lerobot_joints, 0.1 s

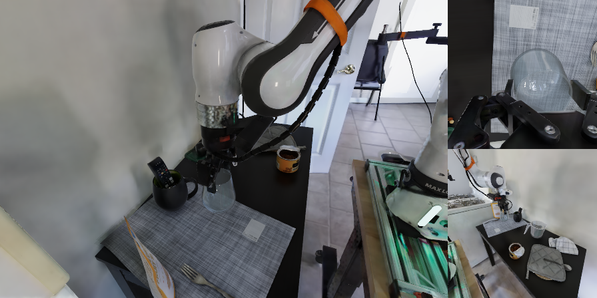R joints 0 9 21 -131 -4 142 29, 495 201 161, 1 3 -100, 9 100 3, 74. Camera 315 571 530, 34 -76 -55, -92 -38 -4
{"j1.pos": 0.3, "j2.pos": 9.5, "j3.pos": 21.2, "j4.pos": -131.4, "j5.pos": -4.4, "j6.pos": 142.1, "j7.pos": 29.5, "grip.pos": 91}

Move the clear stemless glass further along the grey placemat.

{"j1.pos": 4.3, "j2.pos": 18.3, "j3.pos": 20.2, "j4.pos": -123.0, "j5.pos": -10.5, "j6.pos": 140.3, "j7.pos": 37.1, "grip.pos": 42}
